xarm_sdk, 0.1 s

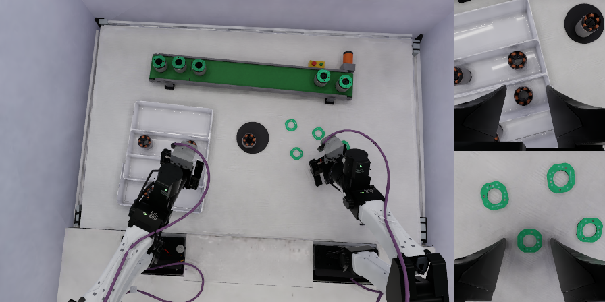R 293 -225 18, 55 33 -76, 51 -86 0, 72. L 263 202 110, 74 -24 -63, -30 -95 0, 66. Camera 159 77 1064, 15 1 -99, 5 -100 0
right.set_servo_cartesian([292.7, -225.3, 18.1, 179.9, -40.2, 31.1])
right.set_gripper_position(656)
left.set_servo_cartesian([263.3, 201.9, 110.1, 179.8, -50.7, -17.6])
left.set_gripper_position(598)

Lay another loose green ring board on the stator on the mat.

right.set_servo_cartesian([292.4, -225.4, 18.1, 179.9, -40.2, 31.1])
right.set_gripper_position(653)
left.set_servo_cartesian([257.4, 208.2, 94.2, 179.8, -50.6, -19.1])
left.set_gripper_position(597)
